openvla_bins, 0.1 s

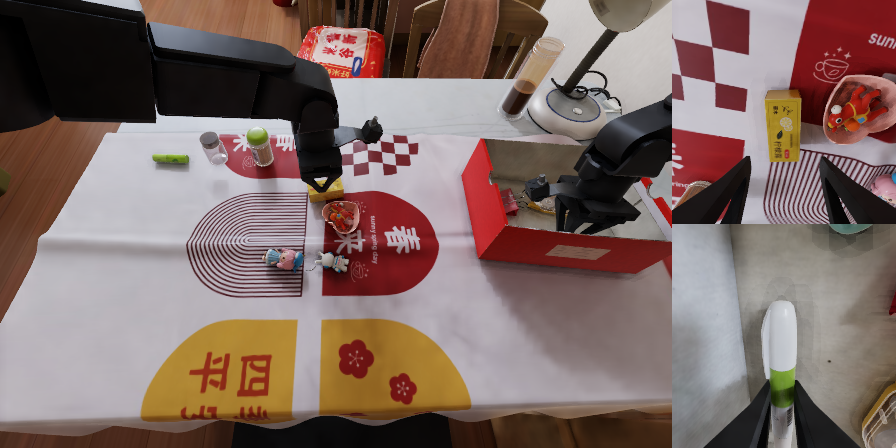R 397 21 514, -3 77 63, 7 -63 77, 17. L -31 -89 549, 0 49 87, 19 85 -49, 54. Base. Camera 500, 1 -49 -87

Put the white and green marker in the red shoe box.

128 127 129 129 128 129 25 128 128 128 128 128 128 138 128 128 128
